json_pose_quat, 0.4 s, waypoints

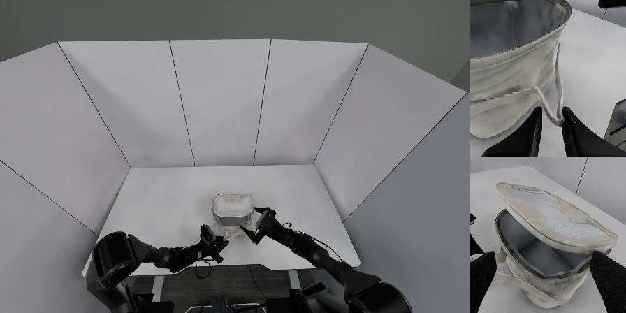R 259 -118 184, 61 69 -38, 77 -62 11, 92. L 210 -12 86, 44 -76 -48, -80 -57 16, 19. Camera -89 -34 904, 70 -3 -71, -3 -100 1
{"right": {"position": [0.259, -0.118, 0.184], "rotation": [0.198, -0.736, -0.387, -0.520], "gripper": 0.092}, "left": {"position": [0.210, -0.012, 0.086], "rotation": [0.293, 0.782, -0.357, 0.418], "gripper": 0.019}}

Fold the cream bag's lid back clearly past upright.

{"right": {"position": [0.266, -0.119, 0.196], "rotation": [0.159, -0.715, -0.390, -0.558], "gripper": 0.074}, "left": {"position": [0.213, -0.009, 0.085], "rotation": [0.290, 0.789, -0.346, 0.417], "gripper": 0.006}}
